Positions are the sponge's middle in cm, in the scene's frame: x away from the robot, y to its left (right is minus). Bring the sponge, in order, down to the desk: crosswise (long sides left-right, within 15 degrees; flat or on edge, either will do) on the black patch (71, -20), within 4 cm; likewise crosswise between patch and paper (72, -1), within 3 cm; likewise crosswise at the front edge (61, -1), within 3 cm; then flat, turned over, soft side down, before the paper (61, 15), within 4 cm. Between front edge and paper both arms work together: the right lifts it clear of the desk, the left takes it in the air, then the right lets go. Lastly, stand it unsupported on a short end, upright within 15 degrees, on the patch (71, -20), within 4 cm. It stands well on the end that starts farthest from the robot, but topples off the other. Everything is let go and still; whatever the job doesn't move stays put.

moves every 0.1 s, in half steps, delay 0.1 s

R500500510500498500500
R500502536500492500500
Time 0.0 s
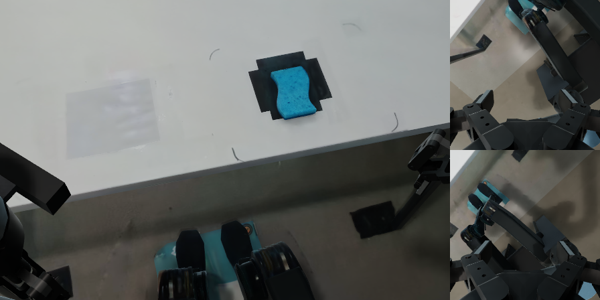C561 R566643308501600498584498445085 L441645287498600496585500447085

R498506579500482500500
R493516629500470500500
R486532680500458502500
R474552727500448502500
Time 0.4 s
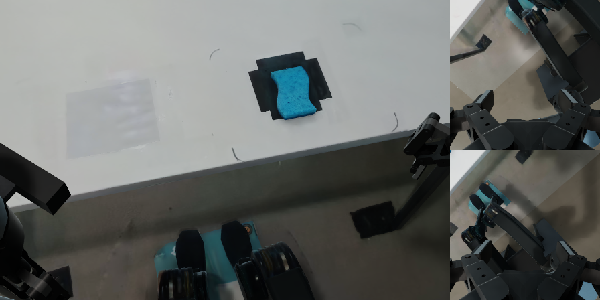C561 R566643316501600498587498450085 L441645287498600496585500447085

R457580767500440502500
R462572715500452502500
R445598730502448502500
R425626741502444502500
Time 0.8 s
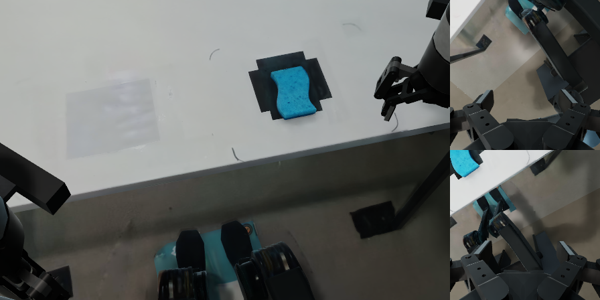C561 R563649341501600499595498468085 L441645287498600496585500447085

R436608690502454500500
R417638707500448500500
R400664708500446500500
R416636662500456502500
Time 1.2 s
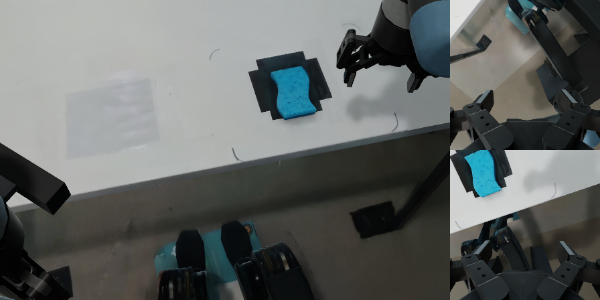C561 R555663369501600500600499491085 L441645287498600496585500447085

R402658663500454502500
R396670652500454502500
R391678643500454502500
R397670624500458500500
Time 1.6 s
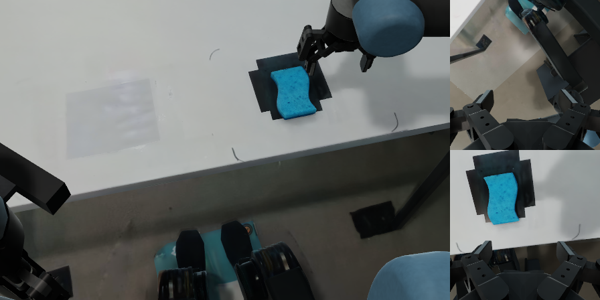C561 R544682390500600500599500510085 L441645287498600496585500447085

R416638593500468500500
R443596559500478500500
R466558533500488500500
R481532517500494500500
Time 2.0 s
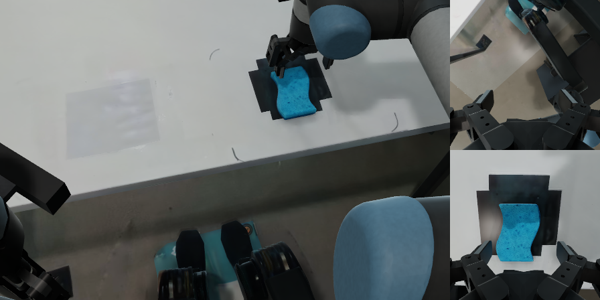C561 R534698402500600500597500524085 L441645287498600496585500447085

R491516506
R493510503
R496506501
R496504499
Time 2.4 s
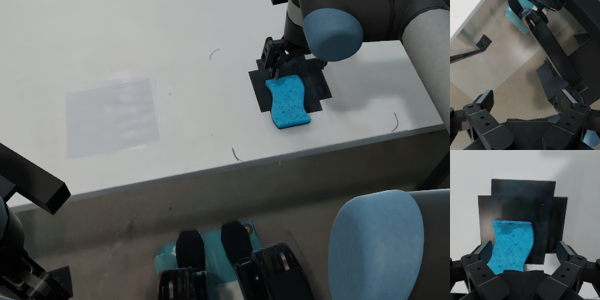C561 R532701404500600500597500526085 L441645287498600496585500447085

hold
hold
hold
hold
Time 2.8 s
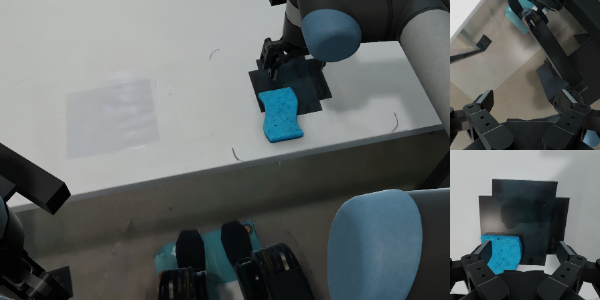C561 R532702404500600500597500526085 L441645287498600496585500447085

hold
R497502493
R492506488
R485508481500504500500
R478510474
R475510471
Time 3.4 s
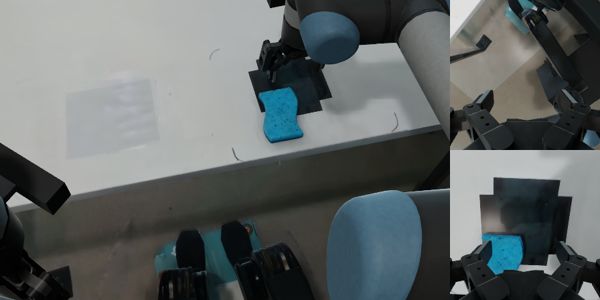C561 R531702403500600500597500526085 L441645287498600496585500447085

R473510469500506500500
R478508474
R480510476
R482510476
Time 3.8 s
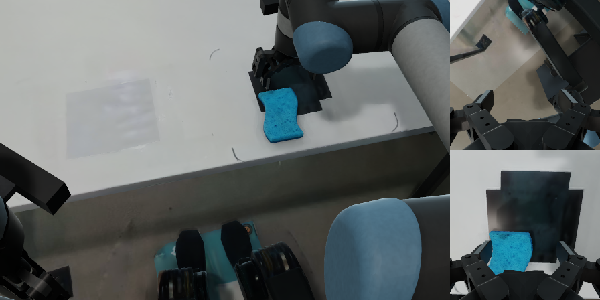C561 R528704400500600500597500524085 L441645287498600496585500447085

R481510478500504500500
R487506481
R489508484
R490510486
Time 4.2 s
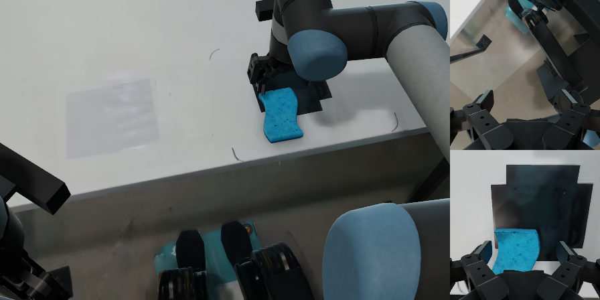C561 R526706398500600500597500523085 L441645287498600496585500447085

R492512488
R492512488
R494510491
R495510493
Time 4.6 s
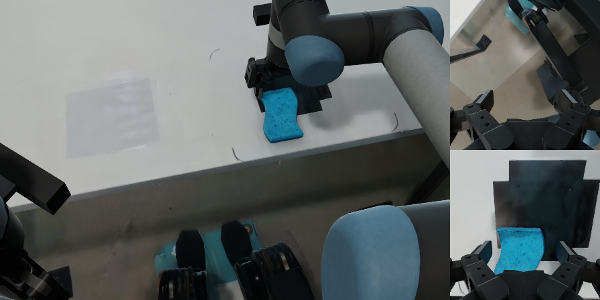C561 R525707396500600500598500522085 L441645287498600496585500447085

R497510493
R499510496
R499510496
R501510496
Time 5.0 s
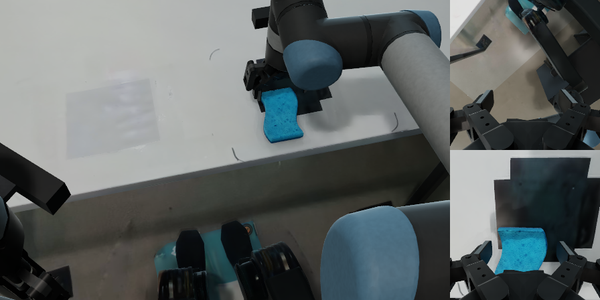C561 R524708396500600500598500522085 L441645287498600496585500447085

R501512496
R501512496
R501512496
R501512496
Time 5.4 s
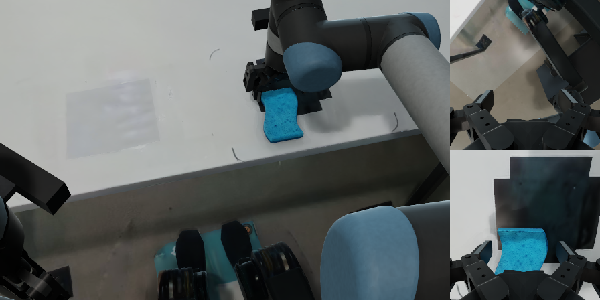C561 R524709396500600500598500522085 L441645287498600496585500447085

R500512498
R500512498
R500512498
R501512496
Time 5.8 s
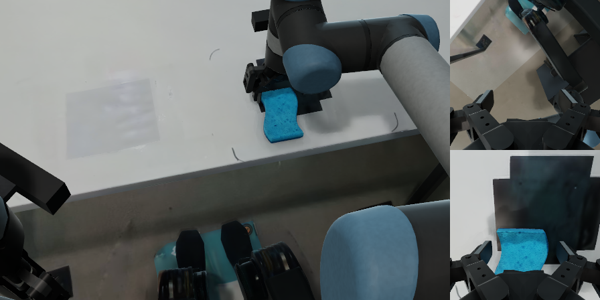C561 R524710396500600500598500522085 L441645287498600496585500447085

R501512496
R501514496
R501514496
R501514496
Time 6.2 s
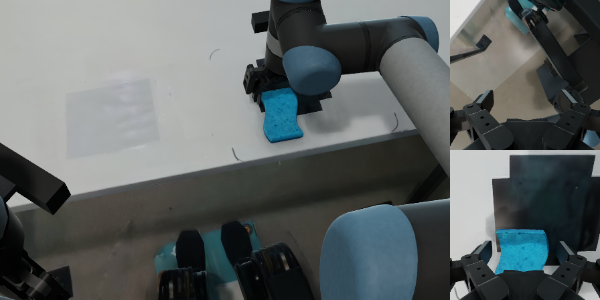C561 R524711396500600500598500522085 L441645287498600496585500447085

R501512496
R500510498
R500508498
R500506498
